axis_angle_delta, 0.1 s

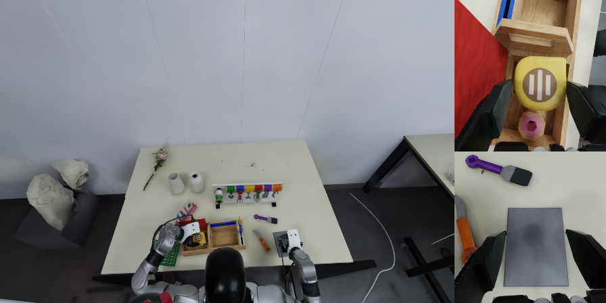R 242 -283 53, 70 6 -71, 8 -100 -1, 63. L 257 137 102, 11 -58 -80, -98 -21 2, 56. Camera -54 -19 1076, 65 0 -76, -4 -100 -3

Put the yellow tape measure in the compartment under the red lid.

right position: 1.2 0.1 -0.5; rotation: -0.24 0.97 -0.04 1.5; gripper: 6.4
left position: 0.1 0.1 -0.3; gripper: 1.5
